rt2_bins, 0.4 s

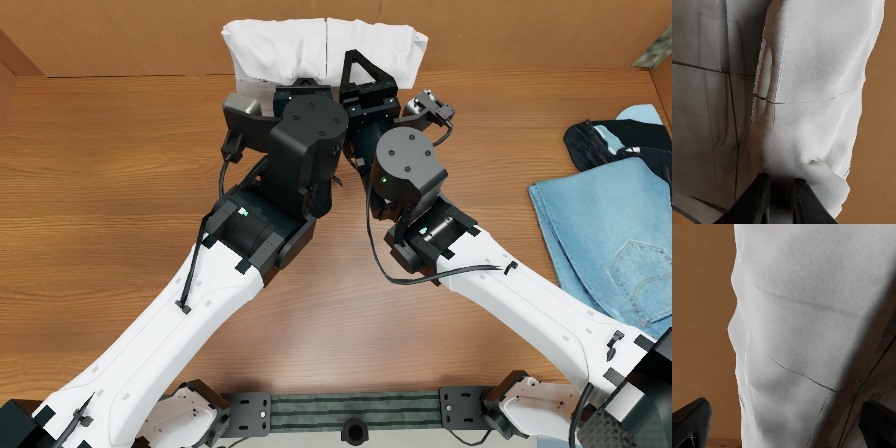R 426 2 372, 97 23 4, 5 0 -100, 68. L 411 63 377, 97 1 -23, 23 -2 97, 9. Camera 59 34 801, 35 -1 -94, -3 -100 0

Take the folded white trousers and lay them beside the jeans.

0 134 129 128 127 129 128 172 128 128 128 128 128 128 255
